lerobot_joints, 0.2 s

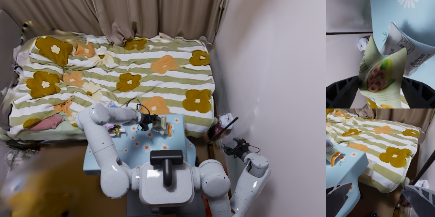R joints -131 -75 151 -121 10 29 72, 250 -413 241, 75 31 -58, 37 -93 -2, 79. L joints -26 -66 72 -100 11 -10 19, 433 37 182, 21 -66 -72, 3 74 -67, 53. Camera -113 29 1383, 47 -3 -88, -3 -100 2
{"right_j1.pos": -131.1, "right_j2.pos": -75.1, "right_j3.pos": 151.2, "right_j4.pos": -121.4, "right_j5.pos": 10.5, "right_j6.pos": 28.6, "right_j7.pos": 71.7, "right_grip.pos": 100, "left_j1.pos": -25.9, "left_j2.pos": -66.4, "left_j3.pos": 72.1, "left_j4.pos": -99.6, "left_j5.pos": 11.2, "left_j6.pos": -9.5, "left_j7.pos": 19.4, "left_grip.pos": 67}

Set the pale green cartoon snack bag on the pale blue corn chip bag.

{"right_j1.pos": -131.1, "right_j2.pos": -75.1, "right_j3.pos": 151.2, "right_j4.pos": -121.4, "right_j5.pos": 10.5, "right_j6.pos": 28.6, "right_j7.pos": 71.7, "right_grip.pos": 100, "left_j1.pos": -24.5, "left_j2.pos": -66.6, "left_j3.pos": 72.0, "left_j4.pos": -98.6, "left_j5.pos": 11.5, "left_j6.pos": -9.0, "left_j7.pos": 19.8, "left_grip.pos": 64}
